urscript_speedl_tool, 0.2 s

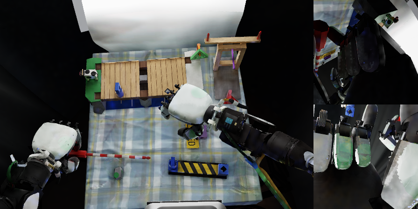R -6 807 253, -64 68 -35, 66 26 -70, 40, tips 51 109 67, 58 47 73, 29 84 -6, 46 77 -14, 60 74 -27. L -276 830 179, 41 91 -4, 11 -1 99, 18, tips 25 -92 77, 28 -52 82, 19 -76 9, 36 -75 -1, 51 -74 -12. Camera 924, -6 93 36, 100 6 0

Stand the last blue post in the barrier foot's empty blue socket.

speedl(in_tool([0.020, -0.226, -0.006, -0.07, -0.10, -0.26]), a=5) # right
rq_move(133) # right
set_thumb([0.000, 0.000, 0.000]) # right
set_index([0.000, 0.000, 0.000]) # right
set_middle([0.000, 0.000, 0.000]) # right
set_ring([0.000, 0.000, 0.000]) # right
set_little([0.000, 0.000, 0.000]) # right
speedl(in_tool([0.000, 0.000, 0.000, 0.00, 0.00, 0.00]), a=5) # left
rq_move(255) # left
set_thumb([0.000, 0.000, 0.000]) # left
set_index([0.000, 0.000, 0.000]) # left
set_middle([0.000, 0.000, 0.000]) # left
set_ring([0.000, 0.000, 0.000]) # left
set_little([0.000, 0.000, 0.000]) # left
